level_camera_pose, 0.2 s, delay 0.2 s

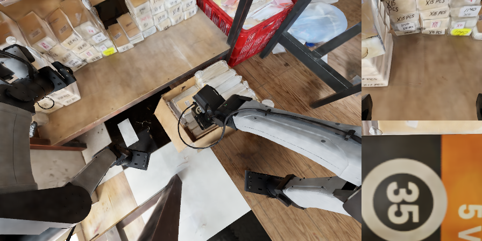R 72 534 166, -13 96 25, 84 -2 54, 70. L -483 325 270, -38 56 74, 89 -1 46, 97. Camera 777, -8 96 27, 100 9 0
R518634292487596525584498554070 L379581318462556574589499546097

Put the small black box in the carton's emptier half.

R516630295483594528584499554030 L365582315448547572581500559098
